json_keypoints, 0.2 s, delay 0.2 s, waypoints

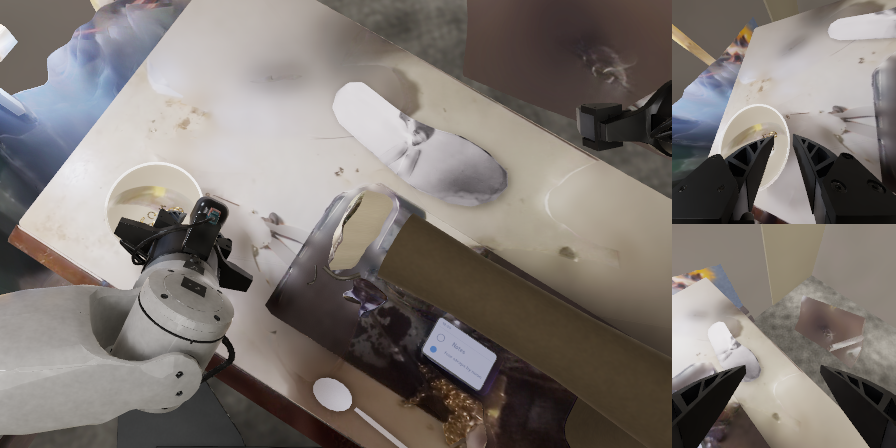R 464 -322 213, 54 14 -83, 23 -97 -1, 89. L 374 141 73, 61 9 -79, -33 -88 -35, 33. Camera 159 -3 861, 27 -3 -96, 0 -100 3
{"right": {"points": [398.8, -338.5, 312.3, 451.6, -268.9, 213.5, 476.7, -375.3, 212.4]}, "left": {"points": [301.5, 130.4, 168.1, 365.5, 117.4, 64.0, 382.8, 164.0, 82.3]}}

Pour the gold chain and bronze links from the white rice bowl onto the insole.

{"left": {"points": [305.7, 131.6, 156.4, 369.3, 118.8, 52.2, 386.1, 164.2, 69.6]}}
